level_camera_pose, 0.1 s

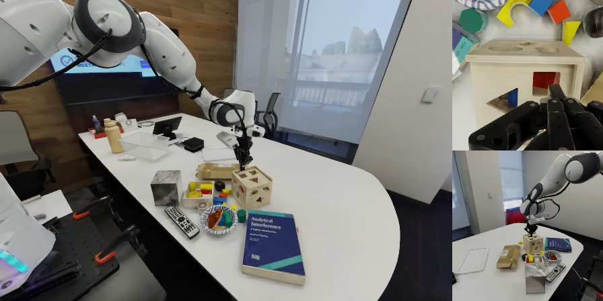R 72 423 692, 1 100 -1, -44 1 90, 0. Camera 592, 0 43 90, 100 1 0
R518606423501600499456501590000

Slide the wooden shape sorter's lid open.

R518605422500600500457500590000
